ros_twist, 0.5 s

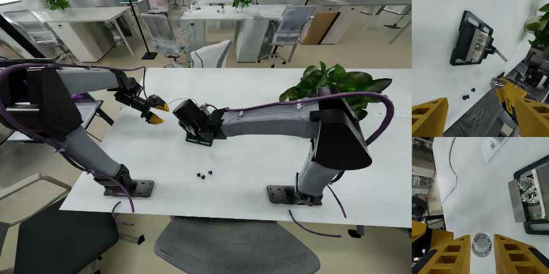R 269 114 146, 66 46 -59, -27 -59 -76, 19. L 305 228 154, -4 -81 -58, 24 -57 79, 65. Camera -79 2 554, 55 4 -83, 4 -100 -2

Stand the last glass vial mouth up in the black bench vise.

right_twist: {linear: {x: 0.013, y: -0.018, z: -0.003}, angular: {x: -0.44, y: -0.01, z: 0.08}}
right_gripper: {position: 0.015}
left_twist: {linear: {x: 0.012, y: 0.019, z: -0.001}, angular: {x: 0.06, y: -0.51, z: -0.46}}
left_gripper: {position: 0.072}
